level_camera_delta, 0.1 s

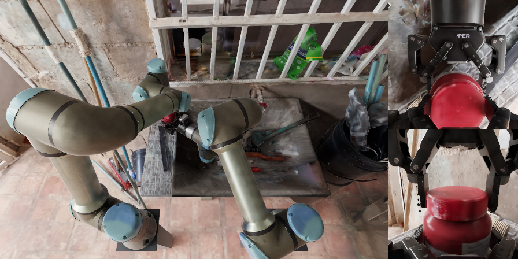R -166 907 654, -73 22 65, 67 0 74, 84. L -164 860 652, 0 100 -1, -67 -1 -74, 74. Camera 947, -2 85 53, 100 2 0

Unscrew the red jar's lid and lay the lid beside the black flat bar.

R501500501500500500460 L499499500500435500460
